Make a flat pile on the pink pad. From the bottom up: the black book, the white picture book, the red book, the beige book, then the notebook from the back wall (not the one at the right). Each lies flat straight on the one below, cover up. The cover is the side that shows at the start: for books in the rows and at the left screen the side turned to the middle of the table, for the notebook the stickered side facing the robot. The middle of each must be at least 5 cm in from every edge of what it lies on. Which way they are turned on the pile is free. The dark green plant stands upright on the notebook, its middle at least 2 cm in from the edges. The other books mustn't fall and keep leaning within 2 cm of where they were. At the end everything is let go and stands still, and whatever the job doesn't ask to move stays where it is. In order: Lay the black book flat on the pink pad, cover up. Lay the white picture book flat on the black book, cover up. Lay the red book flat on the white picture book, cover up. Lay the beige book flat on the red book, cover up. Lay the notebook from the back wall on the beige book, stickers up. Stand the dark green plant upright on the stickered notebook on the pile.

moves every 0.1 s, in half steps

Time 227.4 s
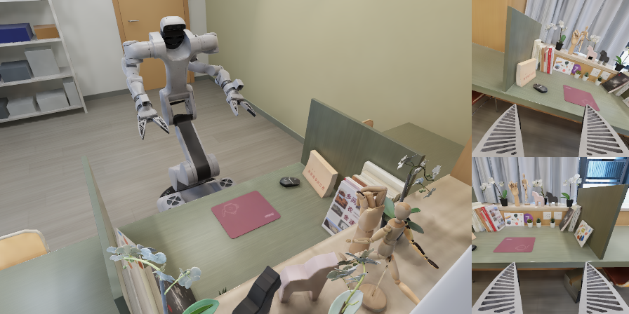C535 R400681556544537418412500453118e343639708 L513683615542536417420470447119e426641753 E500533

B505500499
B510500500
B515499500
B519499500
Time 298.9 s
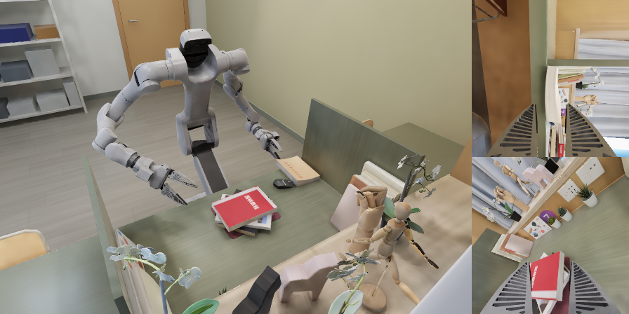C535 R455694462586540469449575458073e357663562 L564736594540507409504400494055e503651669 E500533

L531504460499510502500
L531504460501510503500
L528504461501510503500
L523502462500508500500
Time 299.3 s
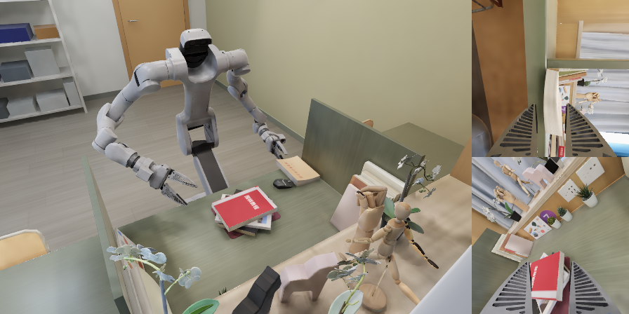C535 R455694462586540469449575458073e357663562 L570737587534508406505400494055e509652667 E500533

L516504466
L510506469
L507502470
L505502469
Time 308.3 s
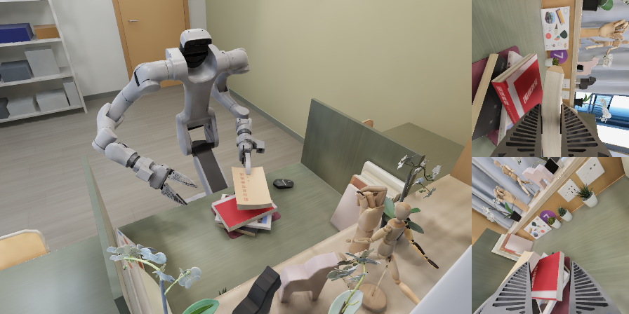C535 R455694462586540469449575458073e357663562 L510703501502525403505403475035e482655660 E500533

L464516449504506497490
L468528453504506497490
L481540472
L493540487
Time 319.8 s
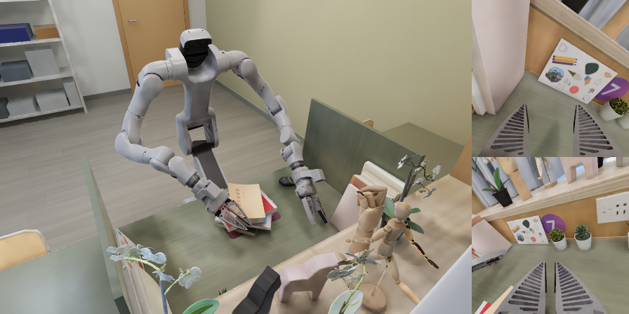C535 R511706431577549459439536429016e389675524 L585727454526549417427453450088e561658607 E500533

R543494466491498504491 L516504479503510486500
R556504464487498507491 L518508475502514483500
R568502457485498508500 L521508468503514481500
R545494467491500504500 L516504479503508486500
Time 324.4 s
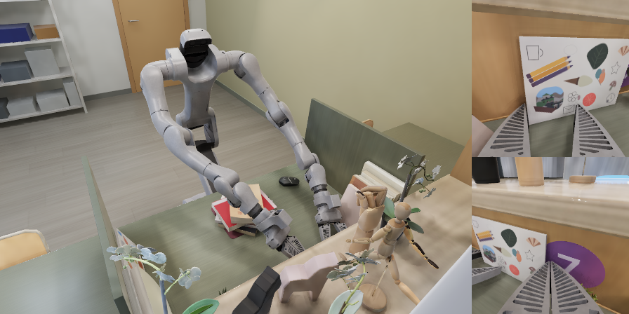C535 R563721401571549449441501419000e447654505 L599736424515544412402494480088e558648564 E500533

L488500496
L493500510501500498491
L490498522500502500491
L490496527499502502485
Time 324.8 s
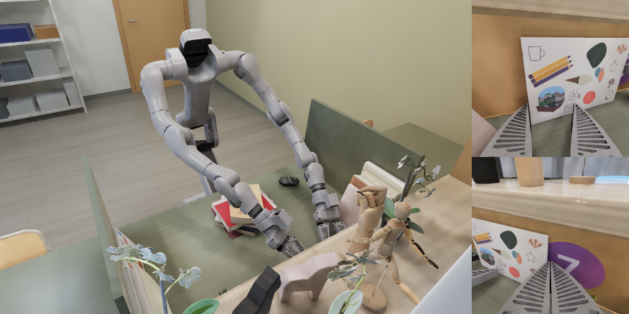C535 R563721401571549449441501419000e447653505 L598736427516545412402495480078e560650569 E500533

L492496523500500500491
L493496521500500500486
L491494520499502502491
L490492522497500501486
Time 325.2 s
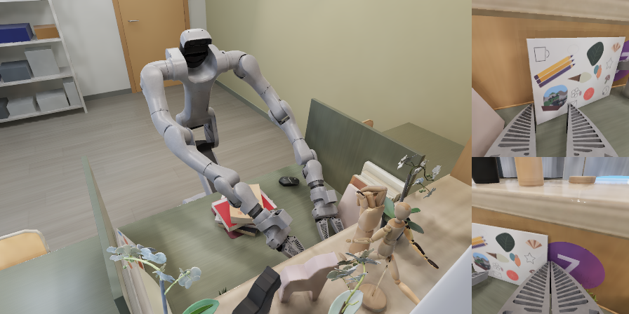C535 R563721401571549449441501419000e447653505 L597735431516545412402495480059e562651577 E500533

L490490522497500501492
L487494525499500502487
L488492523500500500491
L484492526500502500486
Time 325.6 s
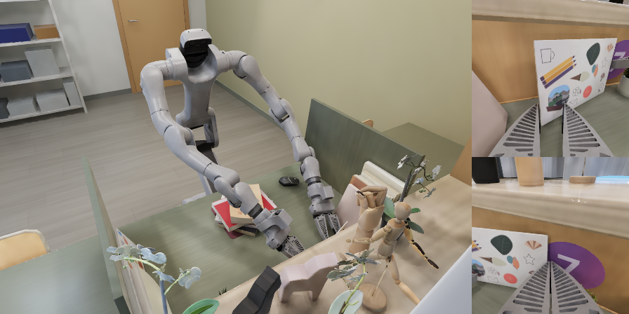C535 R563721401571549449441501419000e447653505 L595734436516545412402495480041e564653584 E500533

L481492526499502502491
L479492527499502502486e502510542
L479494530500502500492e501508541
L476502532502506501483
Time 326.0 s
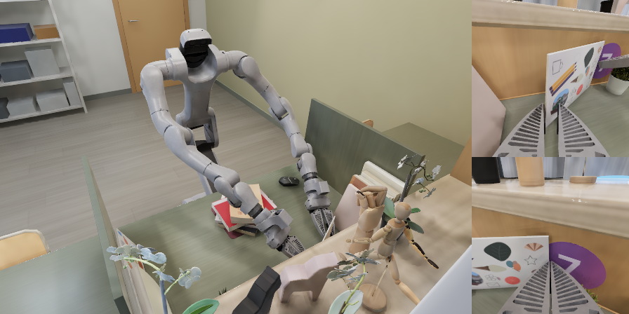C535 R563721401571549449441501419000e447653505 L590732441513544411402494482021e565653592 E500533

L479500530502508501487
L480496528499508502488
L478494529499506502489
L473492529499508502490
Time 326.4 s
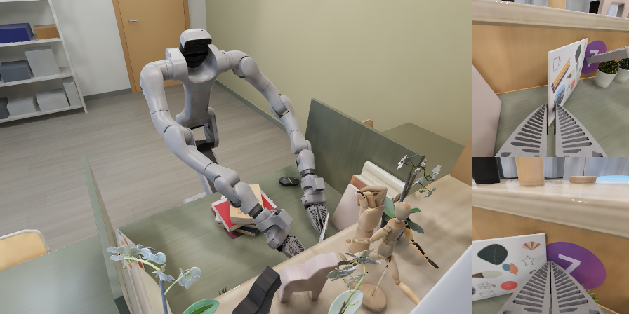C535 R563721401571549449441501419000e447653505 L585732447508544411401494488012e566652598 E500533

L467490528499510502490
L462490525499510502491
L455488521499510502492
L450488517499512502492
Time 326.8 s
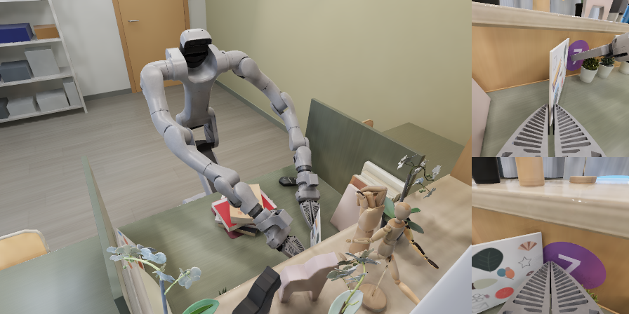C535 R563721401571549449441501419000e447654505 L576730451500544410400493496007e567651603 E500533

L449490516499512502493
R485492503499500502514 L446492512501512503494
R469486506499500502506 L443494508501512503495
R448482513501502503509 L468492513501508503500e498502517
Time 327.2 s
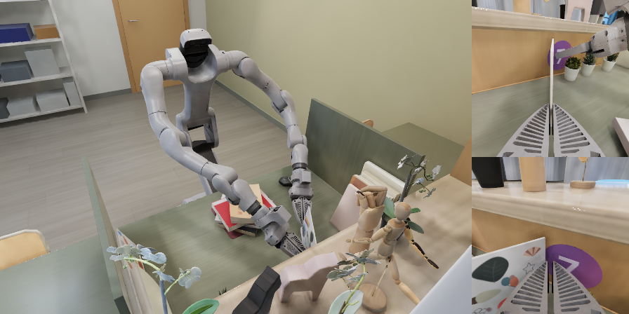C535 R561717403571549449442500419006e440658504 L567728453493544411400491504004e568650606 E500533

R437478516 L495492518e498498521
R437474521500500500516 L501486523
R438480519500500500514 L498478524
R446484516501502503508 L502476522
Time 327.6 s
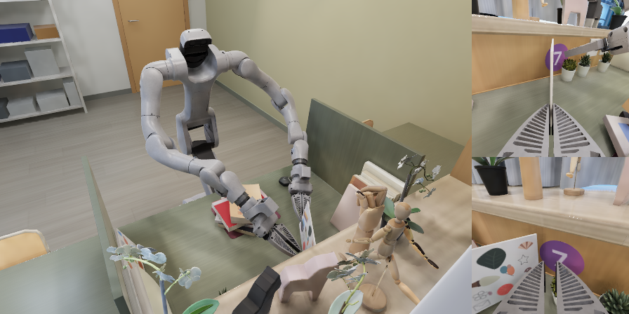C535 R550711407571549449442501419020e427665505 L566724457491544411401491505004e568648610 E500533

R466492509 L501488514
R478496504500500500509 L500484513
R479496500500500500509 L498476512
R481494501500502500506 L498476512
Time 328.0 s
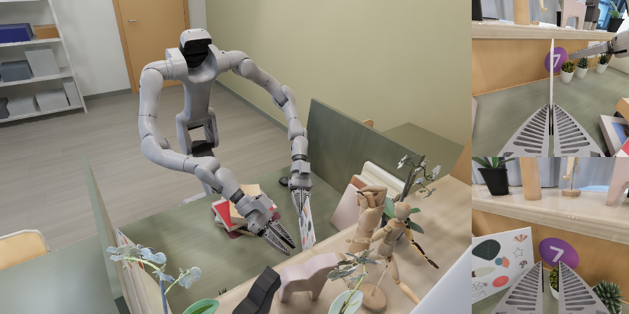C535 R547710409571549449442500419027e422666506 L566721460491544411401491505004e569645613 E500533

R486494501 L499484511
R487498500 L500486509
R486498497 L501488507
R486498497 L499488506
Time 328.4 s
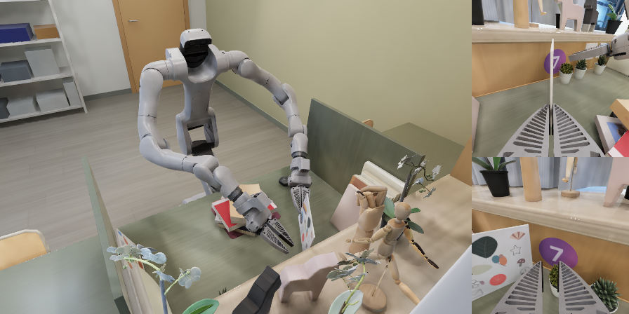C535 R545709409571549449442500419028e420667506 L565718461491545411401491505004e570643615 E500533

R488498498 L499490506
R488498496 L500490504
R488498496 L502490505
R490498497 L501492503
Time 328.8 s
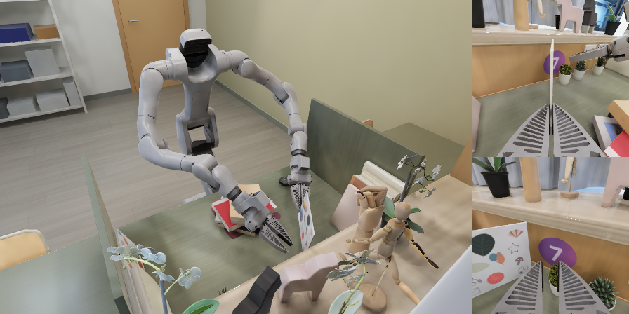C535 R544708410571549449442500419028e419667506 L565716462491545411401491505004e570642617 E500533

R493500496 L501496503
R494500494
R494502494
R494500494 L503496499
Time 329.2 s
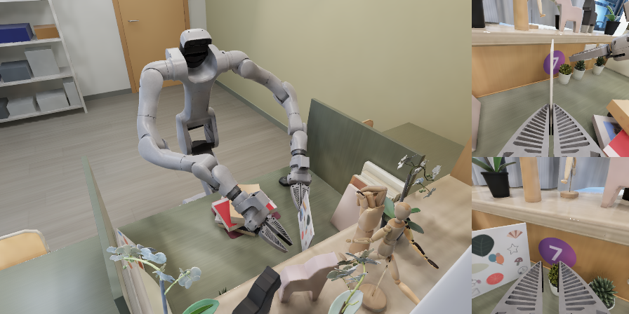C535 R544708410571549449441500419028e419668506 L565716462491545411401491505004e571642617 E500533

R496502495 L503496499
R497502496
hold
hold
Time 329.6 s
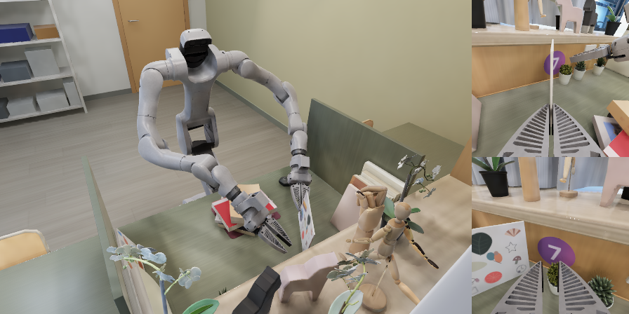C535 R543708409570549449441500419028e419667506 L565716462491545411401491505004e571641617 E500533

hold
L487484520499498506497
L475468543500498513497
L477486538502500508497
L471492541505500512497
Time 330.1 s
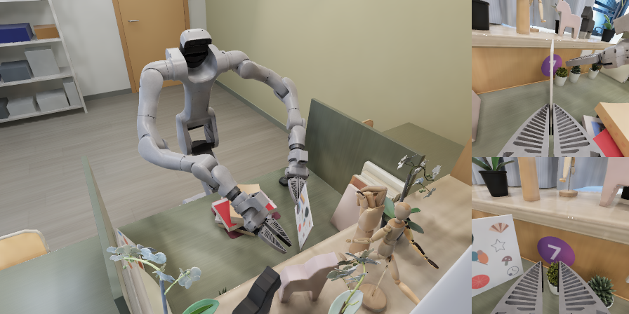C535 R543708409570550449441500419028e419667506 L562711468490544411401484503004e571636623 E500533

L464478546503498520497
L457478554505500521497
L452484556505500525497
L447482556505498528497e484486551
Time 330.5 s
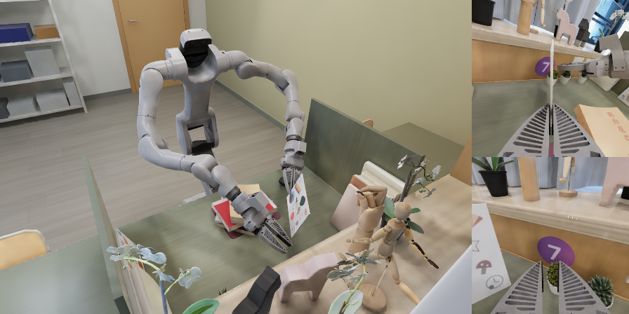C535 R543708409570550449441500419028e419667506 L555702476484542411405468501004e571629630 E500533

L455494546506500523497e479504548
L441506550509500530497
L439492547506498535497
L454498535504500522497e481508531
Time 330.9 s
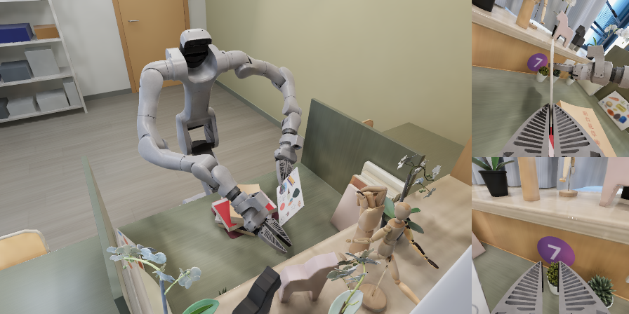C535 R543708409570550449441500419028e419667506 L546699484477541412413450499004e568628638 E500533

L454502535505500525497e479516532
L448488533504498534497
L437488537506498540497
L437492537506498540497
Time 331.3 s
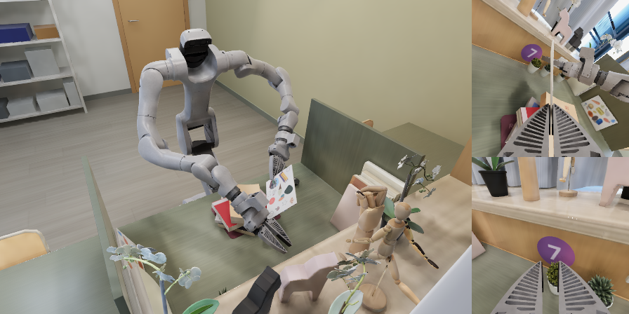C535 R543708409570550449441500419028e419667506 L536696490470538412427432496004e564630643 E500533

L440492531506496540497
L441494530506496540497
L443494526504496539497
L445494523504496539497
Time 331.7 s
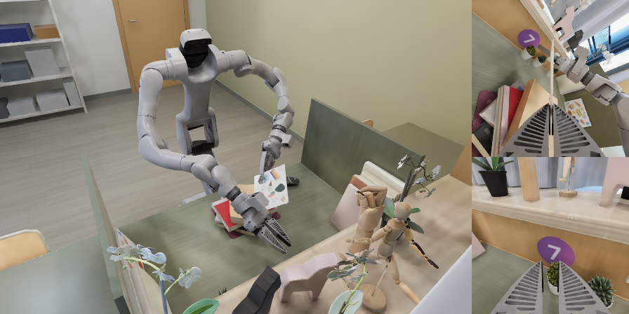C535 R543708409570550449441500419028e419667506 L525694495463531413448415491004e560632648 E500533

L441496521503498540497
L442498519503498540497
L448502517506496540497e473534513
L449504516504496539497e471536512
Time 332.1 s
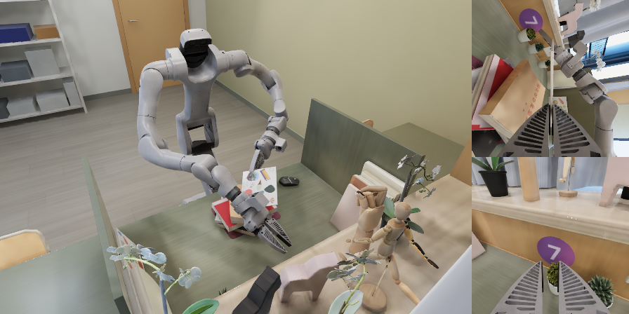C535 R543708409570549449441500419028e419667506 L514693498457523413474404488004e556637650 E500533

L450508514504496539497
L451506510503496540497
L455520508503496538497
L459532505503496533497
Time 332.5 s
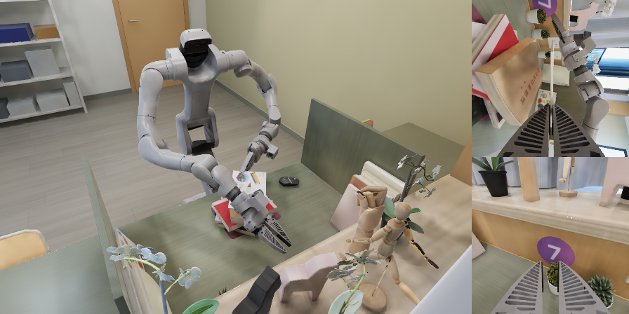C535 R543708409570549449441500419028e419667506 L503697501454514412501401484004e552644650 E500533

L479536500501498519497
L495534497498498508497
L502536496
L501536498
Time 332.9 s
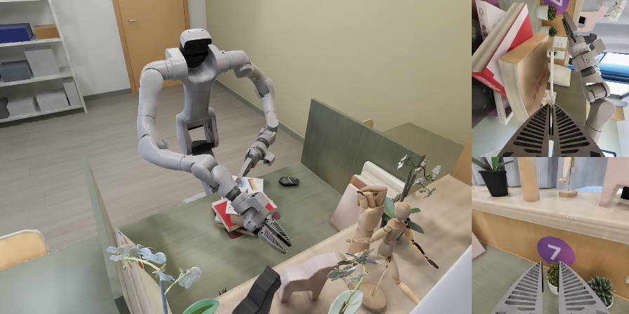C535 R543708409570549449441500419028e419667506 L502704501455511412507402484004e550649648 E500533

L501528498500500500524
L499522497500500500524
L498506499500502500540
L498486499500502500527
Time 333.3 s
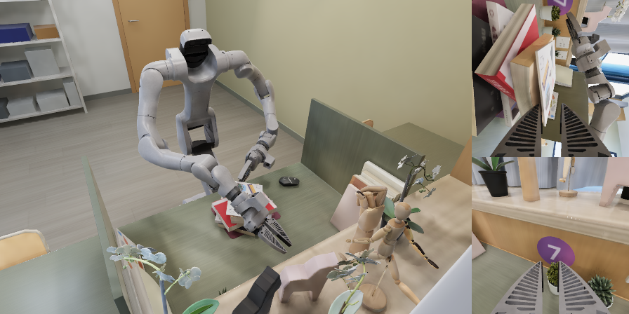C535 R543708409570549449441500419028e419667506 L502707501454511412507402484041e549651647 E500533

L501476503500500500540e495492513
L500476509500500500528e495488518
L503494524499500502514
L509510534
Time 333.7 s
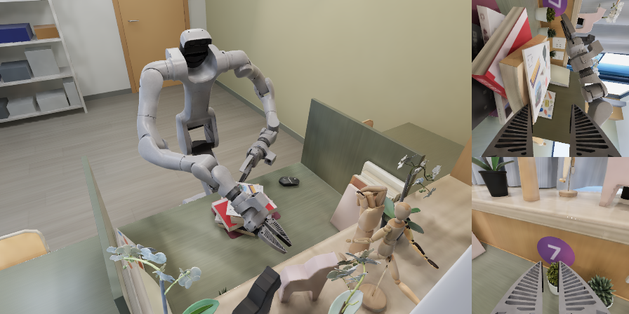C535 R543708409570549449441500419028e419668506 L504703503455510411507401485074e549648649 E500533

L516516542
L517510548
R476494507503506504519 L518508551
R452490513504514505519 L517510552
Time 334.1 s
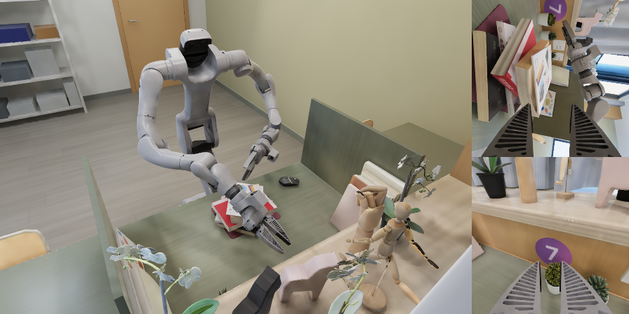C535 R540706409568550447438500421040e418668507 L508704511455510411507401485074e550643653 E500533

R433508514506514506531 L515504549
R428528511506512506523 L512498545
R432532504505512507513 L509494539
R440540497506512506523 L504482534
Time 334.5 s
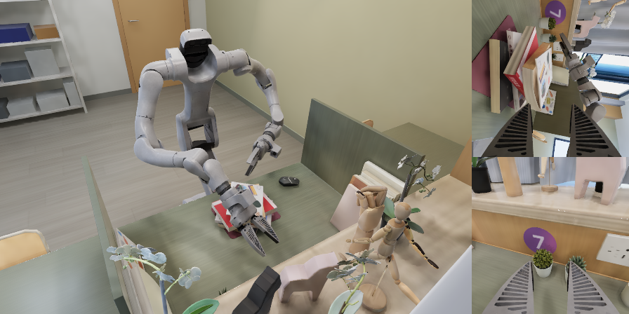C535 R528709409562554442431501427070e413671511 L512702518455511411506401485074e551637657 E500533

R445542489504510505521 L505474530
R447542485504510505512 L502474526
R464528487503506504500 L499484520
R479524484504506502500 L497484514
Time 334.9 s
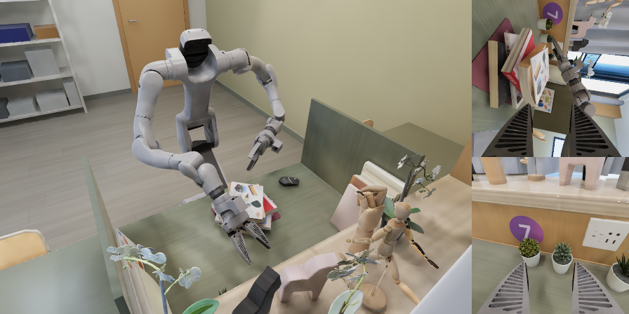C535 R519715406557556440427500431085e411672512 L514698522455511411506401485074e550632660 E500533

R485522481504506502500 L499478511
R490518481 L499480511e490488515
R494512481500504500500 L496488512e488492514
R495510484 L498490508
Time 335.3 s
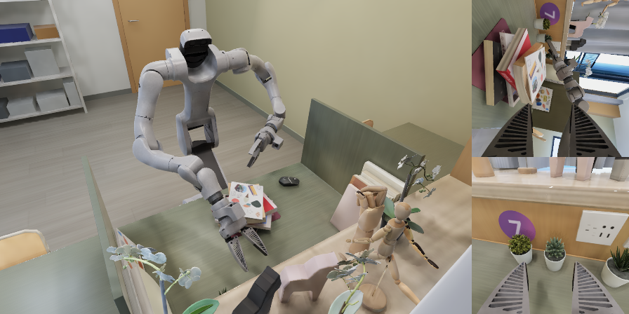C535 R517719402554557439425501434086e412672512 L514694524455511412507401485074e549629662 E500533

R498508490502504501500 L499490506
R499508493 L497492505
R498508495 L497494505
R497508494 L500494504
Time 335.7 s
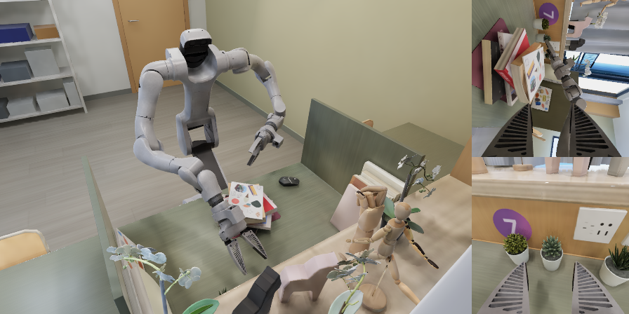C535 R516721400553558439424501435086e413672511 L514692524455511412507401485074e549628663 E500533

R499506493499502502500 L500494504
R498506495 L497494505
L498498504
hold
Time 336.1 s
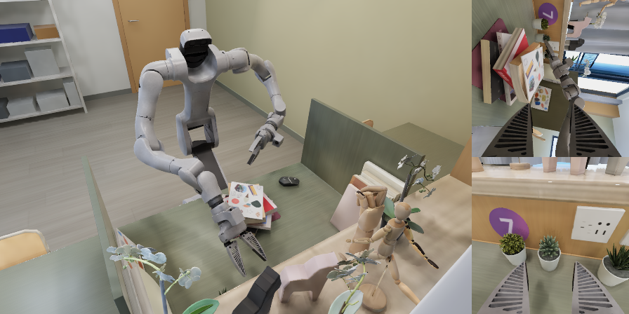C535 R515721399552558438423501436086e413671511 L514691525455511412507401485074e549627663 E500533

hold
hold
hold
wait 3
R513514484
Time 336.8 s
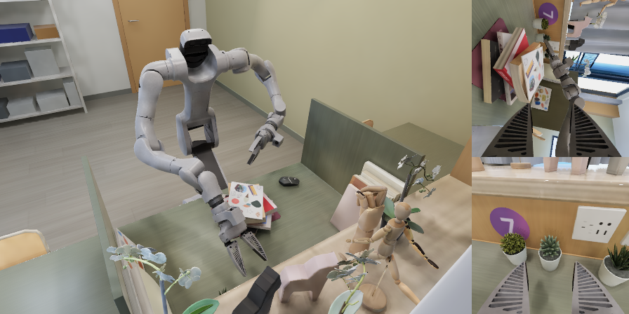C535 R516722399552558438423500436086e414671511 L514691525454511412507401484074e549627663 E500533

R525526470
R532528465
R532526465
R531524467
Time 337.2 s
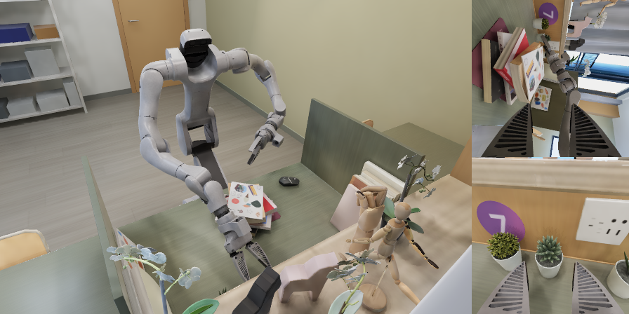C535 R521729392552559438423500436086e422668508 L514691525454511412507401484074e549627663 E500533

R529522470
R529520472
R528520474
R519508485501500498495
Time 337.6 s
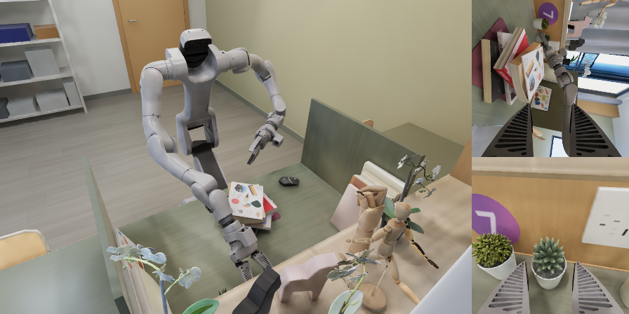C535 R525734387552559438423500436085e430664505 L514691525454511412507401484074e549627663 E500533

R510498494501500498495
R504498500501500498493
R502500501501500498493
R502500501500498500493
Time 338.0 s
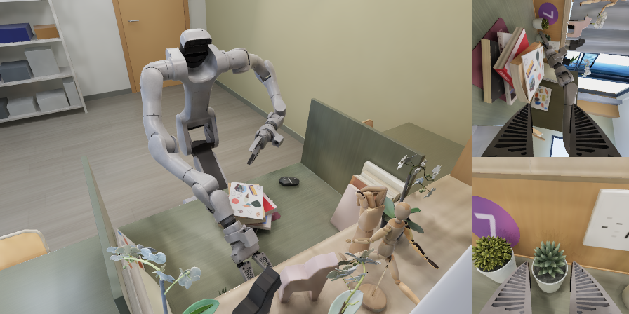C535 R526733387552558438423500436075e431663505 L514691525454511412507401484074e549627663 E500533

R502500501500498500493
R500500500500500500493
R498500499500500500493
R498500499500500500493
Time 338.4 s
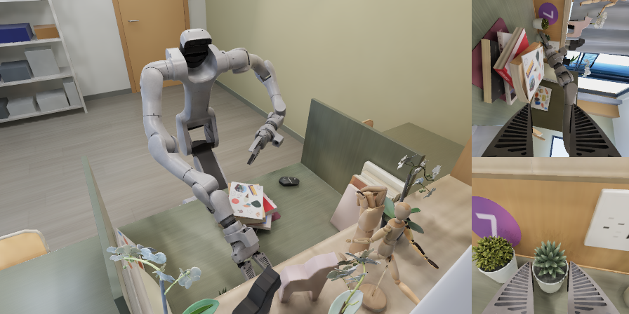C535 R527733387552558438423500436066e431663505 L514691525454511412507401484074e549627663 E500533

R498500499500500500493
R500502500500500500495
R500502500500500500495
R493482512500500500507
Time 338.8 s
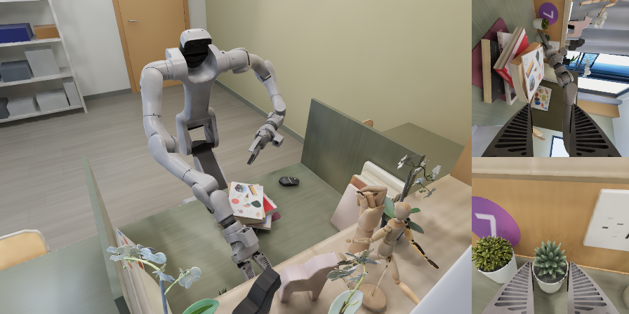C535 R527732387553558438423500436066e430664505 L514691525454511412507401484074e549627663 E500533

R487464525
R479450534
R474444540
R472428548
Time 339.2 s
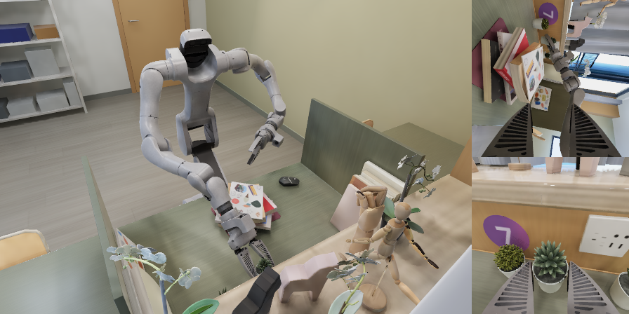C535 R523720393553558438423500436066e422667507 L514691525454511412507401484074e549627663 E500533

R469416554
R471416555
R473420551
R483456532e501508514
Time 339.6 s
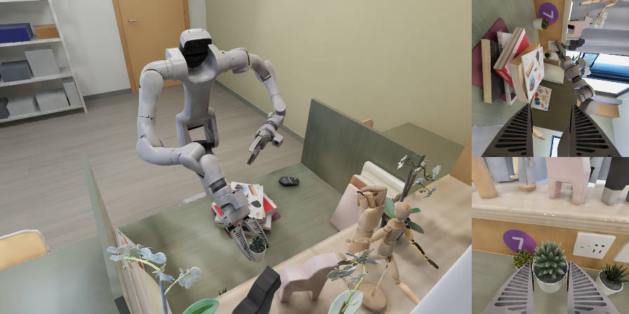C535 R518703402552558437423500436066e417670510 L514691525454511412507401484074e549627663 E500533

R495490513e507504508
R502506508
R502502505
R500502504
R500504504
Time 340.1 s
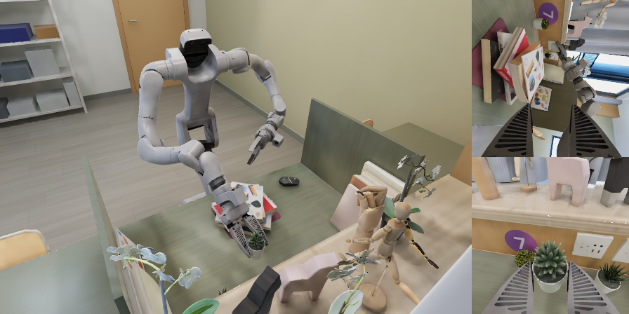C535 R517703403552558438423500436066e417671511 L514691525454511412507401484074e549627663 E500533

hold
hold
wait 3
R497498528500496500500
R493496555500492500500
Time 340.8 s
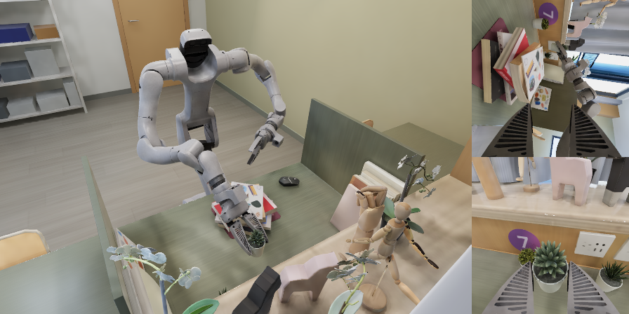C535 R518702407554558439425501434066e416672512 L514691525454511412507401484074e549627663 E500533

R487498570502490501500
R486498572501490503500
R488496569499492502500
R487496570500492500500
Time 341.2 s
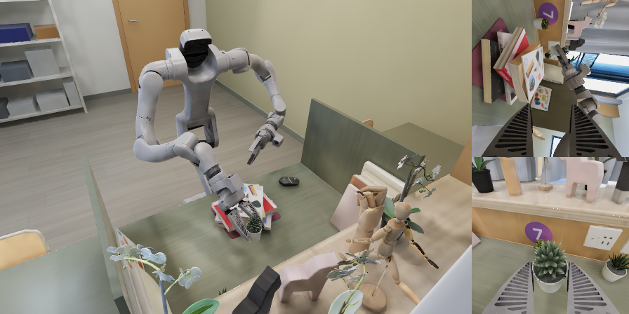C535 R516701421558558443429501429066e410675517 L514691525454511412507401484074e549627663 E500533

R486496572500490500500e453510520
R486496572499490502500e450506514
R487494568498490504500
R490494574499490502500
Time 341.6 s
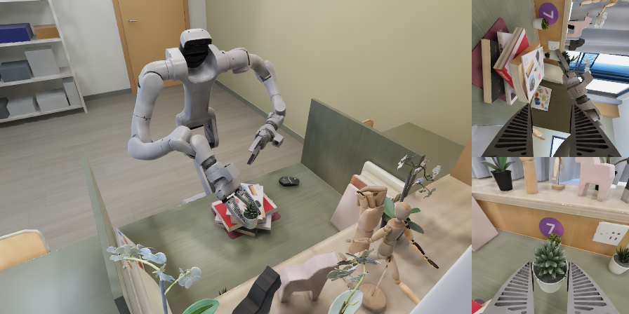C535 R514699436562558447435501424066e402676521 L514691525454511412507401484074e549627663 E500533

R488494573500490500500
R486494572500490500500e454500514
R488494573499490502500e451496508
R489492567499492502500
